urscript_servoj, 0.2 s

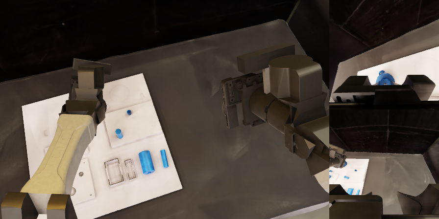R joints 0 72 71 -41 0 0, 339 -252 223, 75 0 -66, -1 -100 0, 74. L joints -22 137 112 -24 -27 10, 562 113 41, 71 20 -67, -18 -88 -45, 30. Camera 139 -5 766, 41 -14 -90, -33 -94 0
servoj([-0.0076, 1.2607, 1.2473, -0.7077, -0.0006, 0.0009]) # right
rq_move(0) # right
servoj([-0.3833, 2.3914, 1.9473, -0.4121, -0.4667, 0.1723]) # left
rq_move(152) # left

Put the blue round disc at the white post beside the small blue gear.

servoj([-0.3712, 2.3783, 1.9873, -0.4723, -0.4385, 0.1603]) # left
rq_move(255) # left
